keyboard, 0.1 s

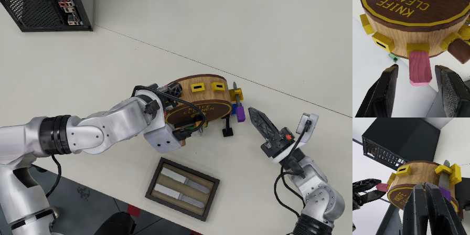R 156 760 254, -60 -2 80, 38 87 30, 0. L -15 716 281, 37 73 57, -83 54 -14, 40. Camera 942, 0 95 30, 100 0 0

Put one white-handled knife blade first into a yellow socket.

L> a2 r3 s3
